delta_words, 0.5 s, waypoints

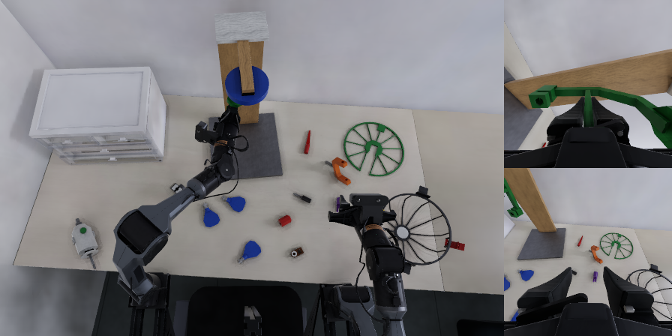R 288 807 235, 0 63 78, 100 -2 1, 54. L -44 798 515, 13 10 99, 21 -97 7, 10. Camera 1088, 2 93 37, 100 -2 0

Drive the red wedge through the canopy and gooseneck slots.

R down 2 near 2 tipaway 0 open 1 L right 31 up 12 near 25 tipaway 5 ccw 11 tipright 11 close 10
